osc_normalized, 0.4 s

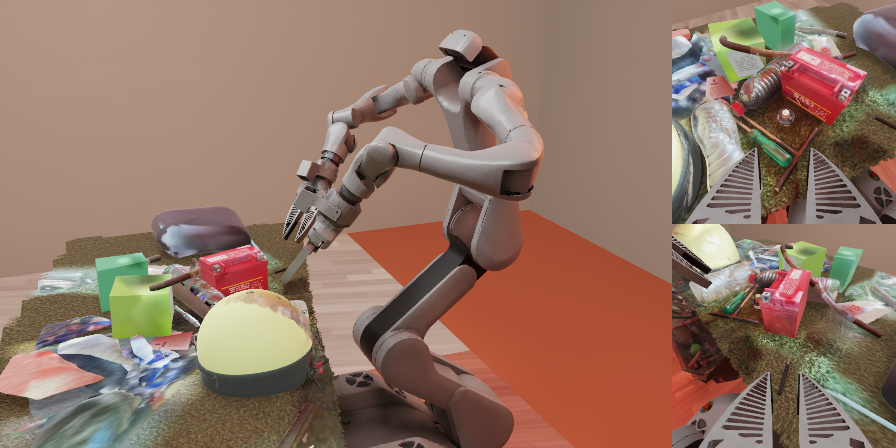R 435 -131 91, 59 40 -71, 56 -83 0, 35. L 530 161 120, 48 -32 -82, -56 -83 -1, 64. Camera 982 1680 816, -33 -88 -34, -94 35 0

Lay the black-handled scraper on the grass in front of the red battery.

[0.004, -0.002, 0.000, 0.000, 0.000, 0.000, 0.41, 0.000, 0.000, 0.000, 0.000, 0.000, 0.000, -0.09]
